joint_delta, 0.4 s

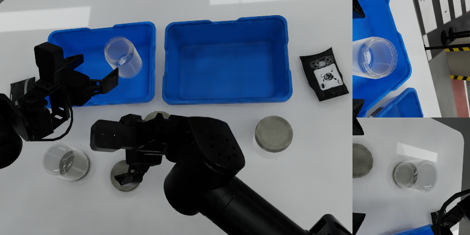R joints -8 -27 44 -121 22 43 62, 286 72 138, -3 70 -71, 100 8 4, 100. L joints -14 41 -39 -103 45 29 19, 529 122 134, 77 -32 -56, -39 -92 -1, 100. Camera 148 -190 841, 30 17 -94, 3 -99 -16

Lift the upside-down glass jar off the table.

R440499347780243026586500 L479665444315385642402499
